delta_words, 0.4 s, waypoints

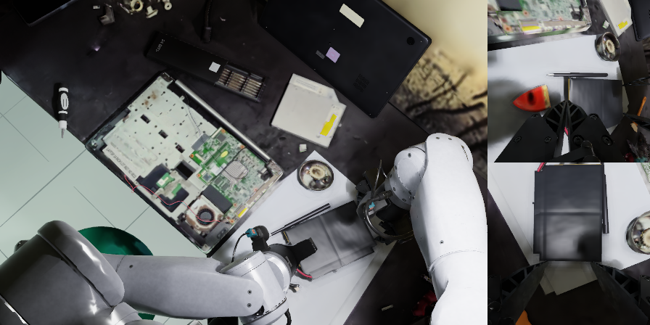R 241 1075 245, -21 97 -11, -40 2 92, 67. L 88 1074 182, 28 89 37, 83 -42 37, 0. Camera 1102, 0 95 32, 100 0 0

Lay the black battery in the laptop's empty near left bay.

R left 16 up 4 away 1 ccw 1 tipleft 2 open 1 L right 12 up 15 away 8 tipaway 1 tipright 2
